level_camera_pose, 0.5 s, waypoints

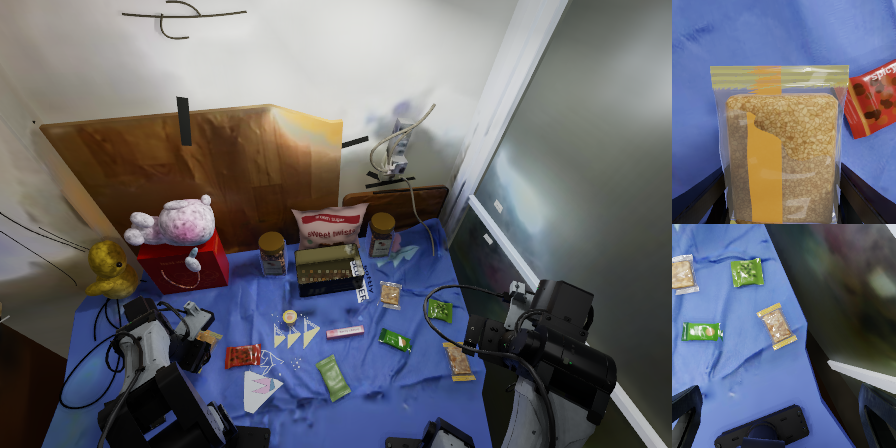R 324 559 215, 24 88 42, 92 -7 -38, 98. L -325 800 276, 9 97 23, 95 -1 -32, 63. Camera 864, 3 74 67, 100 -3 0
R581640304524588542592493462098 L419700319509597523595499468063

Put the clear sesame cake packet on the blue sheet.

L416710321509596524594499466062
